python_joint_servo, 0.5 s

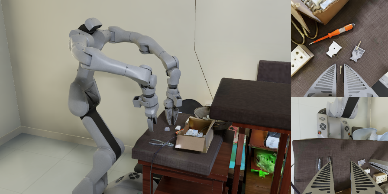R joints 19 -58 -105 -76 -34 68 28, 487 -220 90, -2 38 -93, 0 93 38, 54. L joints -18 -9 119 -36 -94 71 -18, 538 3 19, -1 0 -100, -74 -67 0, 20. Camera 967 -1668 823, -32 88 -34, 94 34 0
right.servo_j([0.338, -1.018, -1.824, -1.327, -0.591, 1.193, 0.492])
right.gripper.move(0.054)
left.servo_j([-0.314, -0.151, 2.073, -0.635, -1.637, 1.245, -0.308])
left.gripper.move(0.020)

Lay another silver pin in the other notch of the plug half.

right.gripper.move(0.055)
left.servo_j([-0.315, -0.142, 2.066, -0.655, -1.643, 1.237, -0.289])
left.gripper.move(0.021)
